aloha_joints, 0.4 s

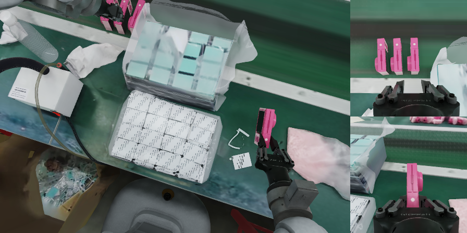R joints -89 55 22 126 38 -41 17, 437 -217 106, 78 16 -61, 19 -98 -2, 23. L joints -43 -44 108 -82 -142 30 -29, 637 308 163, 41 0 -91, 2 -100 0, 36. Camera 276 2 755, 21 7 -98, 31 -95 -1
[-0.747, -0.776, 1.886, -1.436, -2.482, 0.532, -0.506, 0.35, -1.558, 0.968, 0.378, 2.195, 0.664, -0.715, 0.294, 0.23]

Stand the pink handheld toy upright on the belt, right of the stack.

[-0.747, -0.776, 1.886, -1.436, -2.482, 0.532, -0.506, 0.36, -1.022, 0.815, -0.006, 1.996, 1.175, -0.726, 0.699, 0.10]
